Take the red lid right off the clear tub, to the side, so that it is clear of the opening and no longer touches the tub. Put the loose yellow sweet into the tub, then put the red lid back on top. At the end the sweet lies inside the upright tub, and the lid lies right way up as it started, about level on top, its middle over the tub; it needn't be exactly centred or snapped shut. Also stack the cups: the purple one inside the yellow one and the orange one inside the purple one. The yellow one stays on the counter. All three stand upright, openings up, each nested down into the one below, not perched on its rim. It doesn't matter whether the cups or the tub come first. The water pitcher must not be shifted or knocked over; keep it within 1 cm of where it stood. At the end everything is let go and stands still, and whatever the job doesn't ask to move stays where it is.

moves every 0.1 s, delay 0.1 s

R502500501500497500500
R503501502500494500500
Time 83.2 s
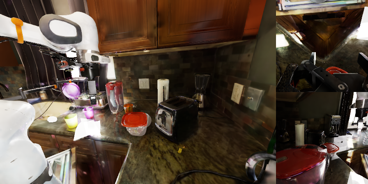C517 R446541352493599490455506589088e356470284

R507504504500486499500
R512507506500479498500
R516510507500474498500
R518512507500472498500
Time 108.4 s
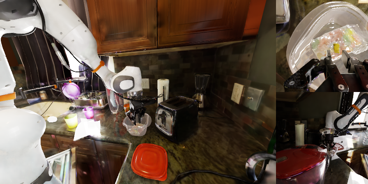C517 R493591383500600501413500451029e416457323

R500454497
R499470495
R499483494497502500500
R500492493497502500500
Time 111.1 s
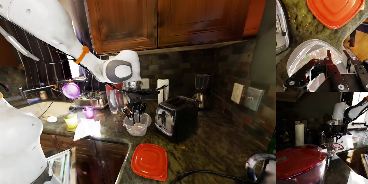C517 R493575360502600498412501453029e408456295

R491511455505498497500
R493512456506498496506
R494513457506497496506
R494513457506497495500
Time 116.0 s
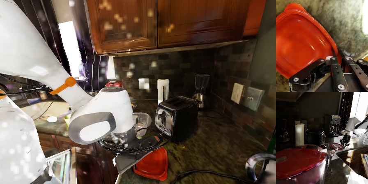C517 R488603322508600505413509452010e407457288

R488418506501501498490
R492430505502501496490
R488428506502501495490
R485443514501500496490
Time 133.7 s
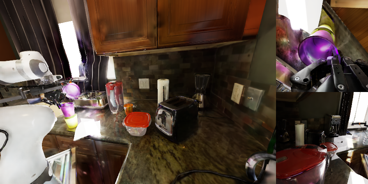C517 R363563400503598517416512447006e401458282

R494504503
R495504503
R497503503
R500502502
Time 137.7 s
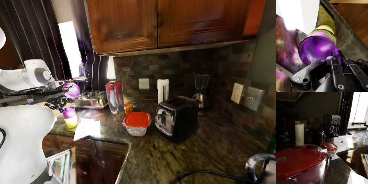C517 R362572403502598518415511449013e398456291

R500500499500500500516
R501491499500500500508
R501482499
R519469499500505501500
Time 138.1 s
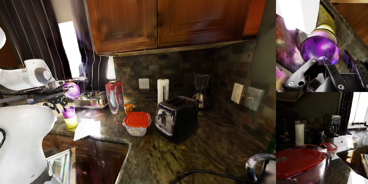C517 R362572403502598518415511449034e398456290

R536459497500509503500
R547460495501512503500
R551465494502512504500
R551472492501511503500
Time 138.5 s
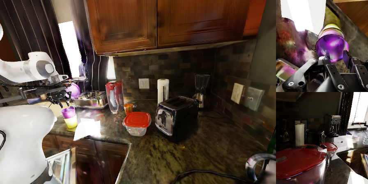C517 R370562405501598520410509458034e400458284

R539484491500508502500
R540492491500507502500
R542497491501508502500
R548499491501509502500
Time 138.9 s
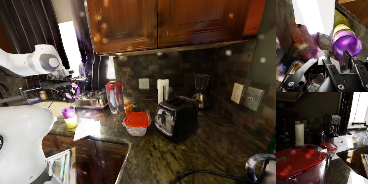C517 R382555405499598522405506469034e401461276

R540500491501506501500
R541503492501506501500
R543507492501506500500
R548510493502507501500
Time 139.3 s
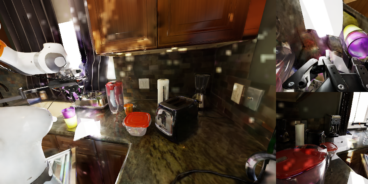C517 R394554405499597523402504478034e400462273

R540509495502505500500
R540510496503505500500
R541511497503506500500
R547512498503507501500
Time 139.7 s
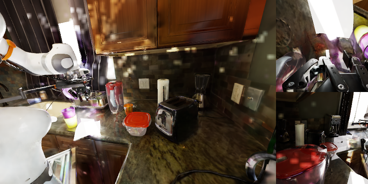C517 R406556404499597524401502487034e399462273

R539511498503505500500
R540512499503505500500
R541514500502506500500
R546515500502507501500
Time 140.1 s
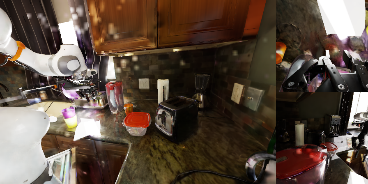C517 R418557404499596528400500496034e398462273

R539514500501505500500
R540514500502506500500
R542513502502506500500
R547513502502507500500
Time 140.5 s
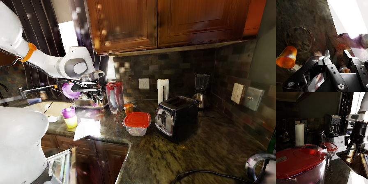C517 R430560404499595530400498505034e398461276

R540512501501505500500
R542512503501505500500
R544511505501506500500
R549512505502507501500
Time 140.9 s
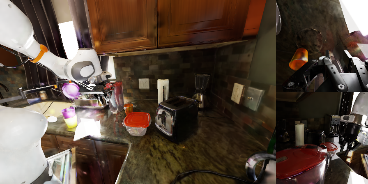C517 R441562404500595532401496513034e399459281

R540511504501506500500
R540511509501506501500
R540511515502507501500
R544512519502508502500
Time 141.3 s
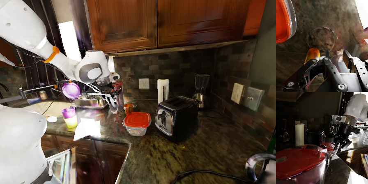C517 R453564405503594534402495521034e402457287

R536511517502506501500
R534512524501506501500
R531511532502507501500
R532511539503508502500
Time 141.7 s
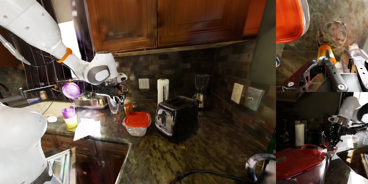C517 R465566408505593536405493530034e405455296

R526511533502506501500
R526511536502505501500
R525511539502506500500
R525510543502506500500
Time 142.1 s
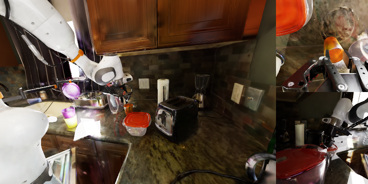C517 R472568417506592539408490538034e409455308

R522509537501505500500
R519513534501504499500
R517515529501504499500
R515515525501503499500
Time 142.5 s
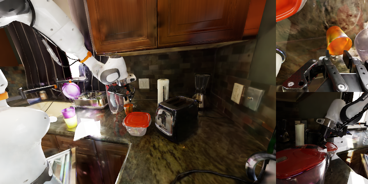C517 R478570427508591540411488544034e411455319

R513514522501502499500
R512512519
R509510515501501499500
R506510511
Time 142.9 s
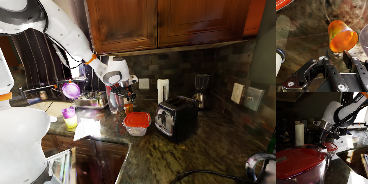C517 R481573432509591540413487547034e412457327

R504511509
R502512507
R501513506
R500512506
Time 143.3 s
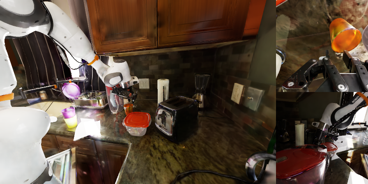C517 R483575433509591540414487549034e412458331

R500509506
R499506506
R499504506
R499503505
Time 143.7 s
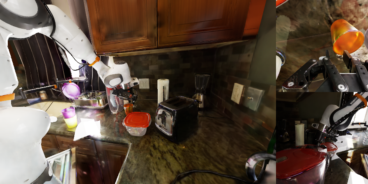C517 R483577433509591540414487549034e412459333

R498503505
R498503504
R499502503
R500501502
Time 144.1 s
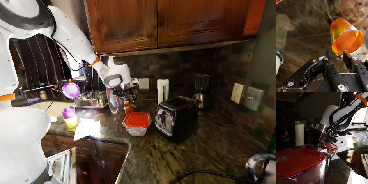C517 R482577434509591541413488548034e412459333

hold
hold
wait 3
R500505498
R500511497
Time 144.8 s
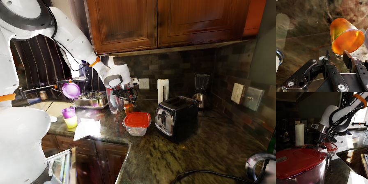C517 R483578435510591541413488547034e412459334

R500519497
R500526498
R501527498
R502525498
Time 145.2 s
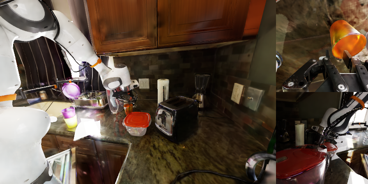C517 R482582434509590542413487547034e412460337

R503517498
R504509499
R504503500500500500466
R504500500500500500466
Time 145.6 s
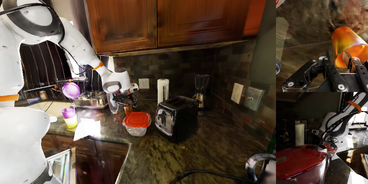C517 R482588434509591540413488547033e412462341

R503499500501500500469
R503499500500500500479
R502499499500500500489
R501499499500500500493
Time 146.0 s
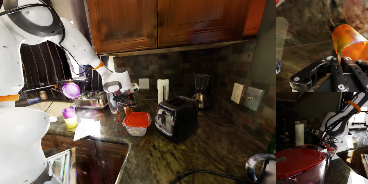C517 R482588434510591541413488548007e413462341

R500491499500500500493
R499482499500500500493
R495468484
R491456467
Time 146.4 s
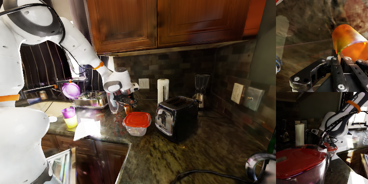C517 R483586434510591541412489547007e413461339

R483450447
R472450433501501504493
R468465444501500506493
R458468444501500506493
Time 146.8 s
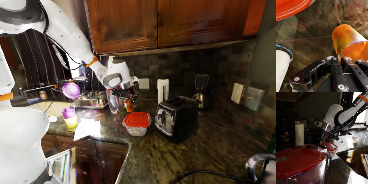C517 R485573425514591540412493548007e412457324

R451468444501500505493
R445471451500500504493
R441473458500500504493
R439476464500500504493
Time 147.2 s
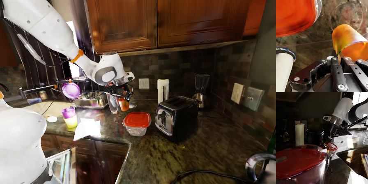C517 R476564413512590541412490547007e407455303

R453485472499501503493
R454489475499501503493
R453491477498501502493
R448490478498501502493
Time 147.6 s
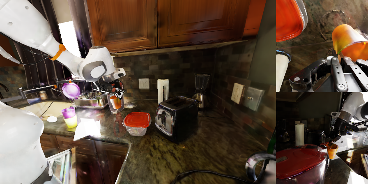C517 R464557408511590543412489546007e399456289

R458493480498502502493
R457492479
R457491478498502502493
R452490477
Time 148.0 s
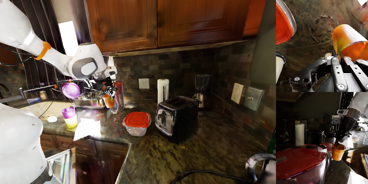C517 R452553407510590543412488546007e393459281

R461493479
R460492479
R458492479
R452491479
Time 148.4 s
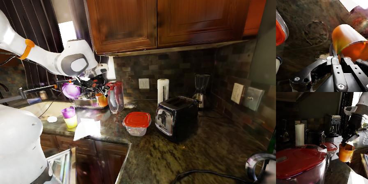C517 R442549404510590542412488546007e387463272

R460494481e484525465
R457495483e487526465
R453496485500502503493
R447495486499502503493
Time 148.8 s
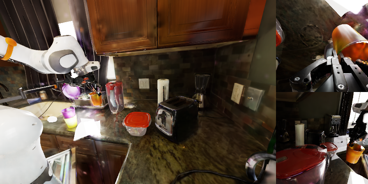C517 R432545402511590541412490546007e382468265

R456498487499501503493
R455498488500501503493
R453499489500502504493
R447500490499502504493
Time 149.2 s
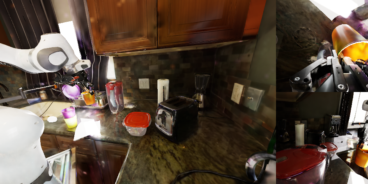C517 R420543402512590542412490546007e380473260

R458501490499502503493
R457502491499502503493
R456502492499502503493
R450502493498502504493
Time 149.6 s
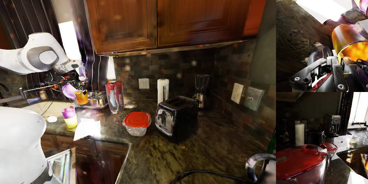C517 R408541402512590542412490546007e380475256

R460502493498502503493
R459500494498502503493
R458499495498502503493
R455498496498502504493
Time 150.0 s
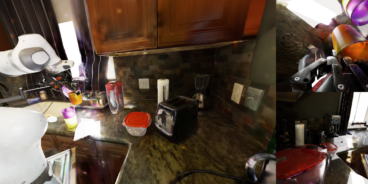C517 R397542403512590543412490546007e381476255

R461499496498502504493
R466505496497502504493e502498502
R473510496497502503493e501496504
R477513496497503503493
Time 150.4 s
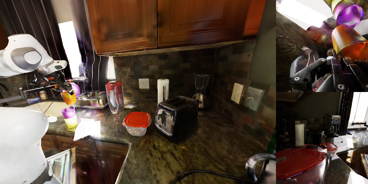C517 R386541403511589544411489545007e381477255

R481512497497503503493
R483510498498503503493
R487507499499502503493
R489507499499502503493
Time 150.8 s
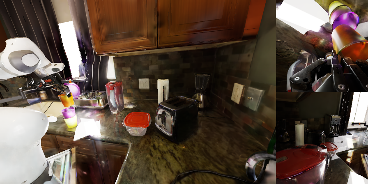C517 R382545403511590542412490546007e380476256

R491508499500502503493
R492509499500502503493
R493511499500502503493
R495510498500502503493
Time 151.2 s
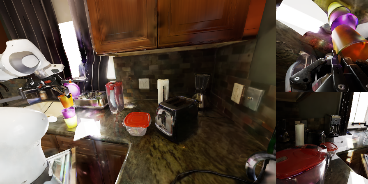C517 R381546403511590541412490546007e380475257

R496509497500502503493
R496507496500502503493
R496506496500502503493
R497505496501502503493
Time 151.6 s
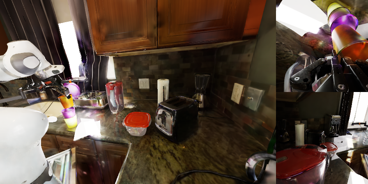C517 R380547403511591541412490546007e380474258

R497504497501502503493
R498503497
R500500498
R501499499
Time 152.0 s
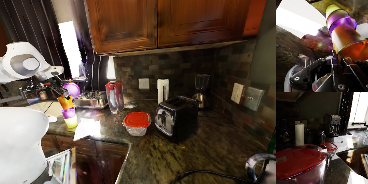C517 R379549403510591541413488547007e381474258

R502498499
R502498499
R501498499
hold
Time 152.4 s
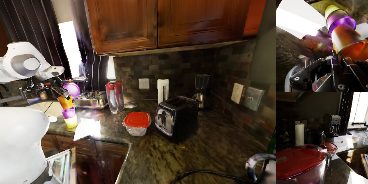C517 R379549403509591541413487548007e382474258

hold
hold
hold
hold
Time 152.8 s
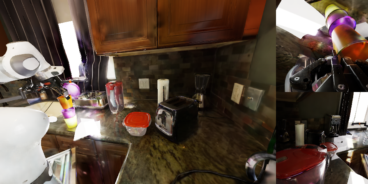C517 R379548403509590542413487548007e382475257

hold
R498502500
R495503500
R493503501
R494505501
R495507501
R496510502
R496512502
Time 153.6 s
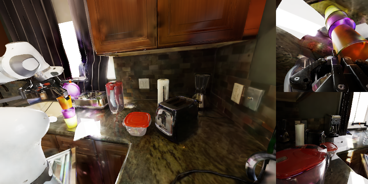C517 R379549402509591541413487547007e383475257

R496511503
R496512504
R496512504
R496511504
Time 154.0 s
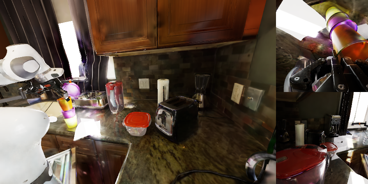C517 R379551402509591541412488547007e382474257

R496511504
R495512504
R500500500500500500493
R500500500
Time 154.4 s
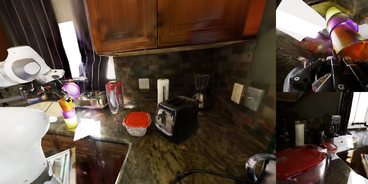C517 R379553402509591541412488547007e382474258

R500498501
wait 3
R498496502
R497494503
R495492503
R494490504499501500493
R495492504
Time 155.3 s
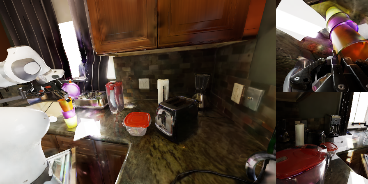C517 R379553402509590542412487546007e382474258

R496494502
R497496501
R498498500
R498498500
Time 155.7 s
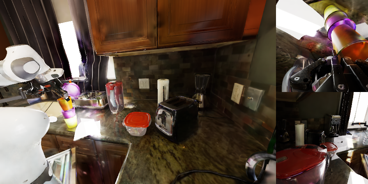C517 R378551403509590543412487546007e382474258

R498498500
R499498501
R500499502
R501500502
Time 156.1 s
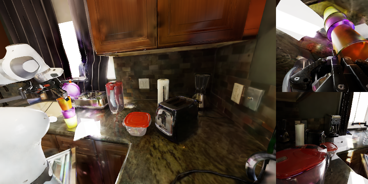C517 R377551403509591541413487547007e382474258

R502501502
R503501502
R503501501
R502500501
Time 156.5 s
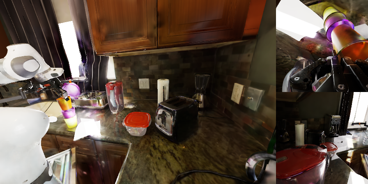C517 R377551403509591540413487548007e382473259

hold
hold
hold
hold
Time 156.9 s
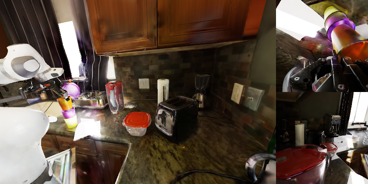C517 R377551403510591540413488547007e382473259

hold
R500501500
R499503501
R499506501
R499509501
R500509501
R501511502
R501512502
